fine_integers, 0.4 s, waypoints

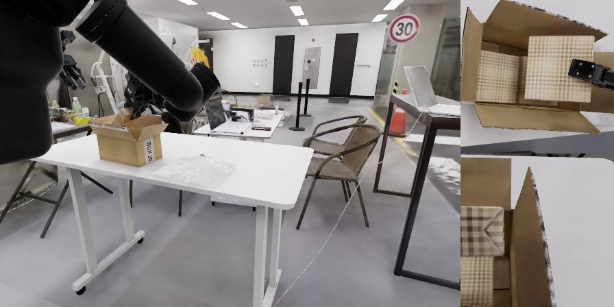R 457 145 189, 26 70 -66, -1 -69 -73, 26. L 419 374 292, 12 -56 -82, -99 -11 -7, 30. Camera -293 -635 355, 86 41 -31, 43 -90 0
45671,14539,18920,-23108,1441,-3074,2577,41854,37385,29191,19871,-18284,6964,2955

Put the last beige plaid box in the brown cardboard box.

45869,15774,18244,-23094,1448,-3098,2334,41871,37382,29256,19842,-18297,6985,3006
